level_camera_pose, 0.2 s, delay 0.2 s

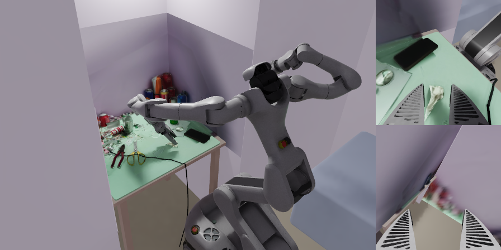R 357 875 1759, -51 62 60, 43 -42 80, 119. L -79 1193 1592, 58 81 7, 11 0 -99, 63. Camera 1244, 0 56 83, 100 0 0
R589719690449562560543458580119 L480798648558581507511500401063

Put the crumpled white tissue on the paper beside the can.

L481803648558582506510500400064
